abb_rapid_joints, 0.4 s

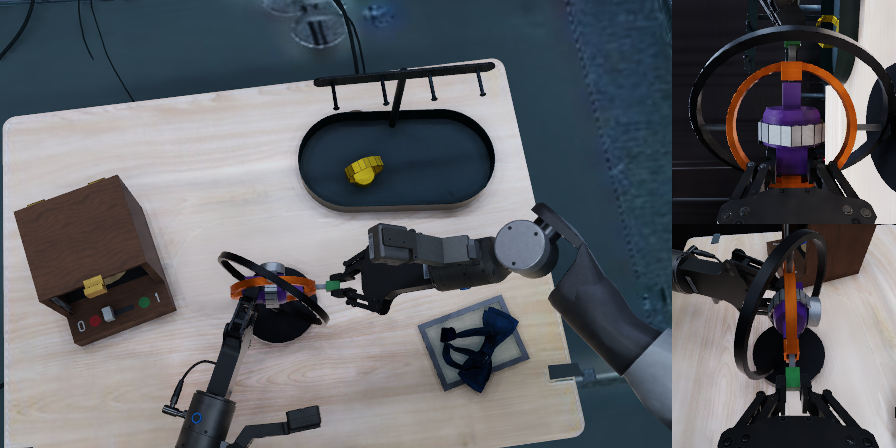R joints 21 46 -46 -96 23 10 49, 351 -35 108, 8 86 -50, 100 -9 0, 13. L joints -3 46 73 -100 46 35 40, 355 78 108, 91 -42 2, 2 1 -100, 26. Camera 120 -1 1121, 30 -4 -95, -13 -99 0
T_ROB_R: MoveAbsJ [20.7,45.6,-46.3,-96.0,23.3,10.1,49.3], vmax, fine, tool0;
T_ROB_R: g_MoveTo 12.8;
T_ROB_L: MoveAbsJ [-3.0,45.6,72.8,-99.9,46.5,35.3,40.5], vmax, fine, tool0;
T_ROB_L: g_MoveTo 26.0;

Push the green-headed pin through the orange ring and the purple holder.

T_ROB_R: MoveAbsJ [20.3,43.3,-45.6,-95.9,21.4,11.5,49.7], vmax, fine, tool0;
T_ROB_R: g_MoveTo 0.0;
T_ROB_L: MoveAbsJ [-3.0,45.6,72.8,-99.9,46.5,35.3,40.4], vmax, fine, tool0;
T_ROB_L: g_MoveTo 0.0;
